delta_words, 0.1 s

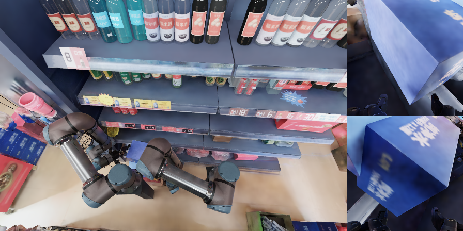R -168 1308 429, -48 2 88, -53 -80 -27, 71. L -436 1285 512, 63 38 67, -53 85 2, 70. Camera 729, -2 83 55, 100 2 0

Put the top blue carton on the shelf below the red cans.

R left 28 down 2 away 14 tipaway 0 close 1 L right 10 down 26 near 1 tipaway 0 open 1
